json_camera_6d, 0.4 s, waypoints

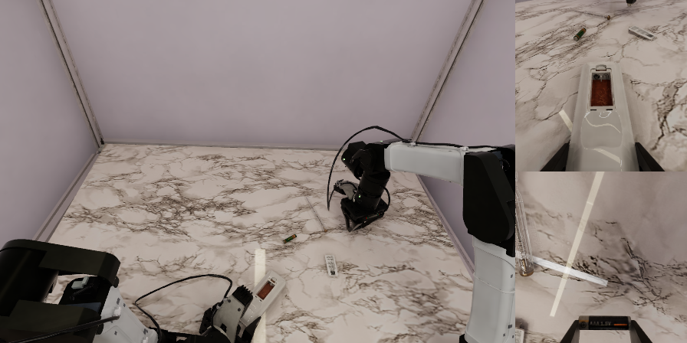R 265 146 795, -4 76 65, 93 -21 30, 40. L -22 307 636, 56 -17 81, 78 44 -45, 51. Camera 663, 4 -76 -65
{"right": {"position": [0.265, 0.146, 0.795], "rotation": [-0.363, -0.612, 0.702, 0.931, -0.208, 0.300], "gripper": 0.040}, "left": {"position": [-0.022, 0.307, 0.636], "rotation": [0.276, -0.883, -0.379, 0.778, 0.437, -0.451], "gripper": 0.051}}

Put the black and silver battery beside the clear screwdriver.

{"right": {"position": [0.266, 0.166, 0.811], "rotation": [-0.367, -0.597, 0.713, 0.930, -0.210, 0.303], "gripper": 0.035}, "left": {"position": [-0.027, 0.315, 0.638], "rotation": [0.323, -0.872, -0.367, 0.761, 0.470, -0.447], "gripper": 0.028}}
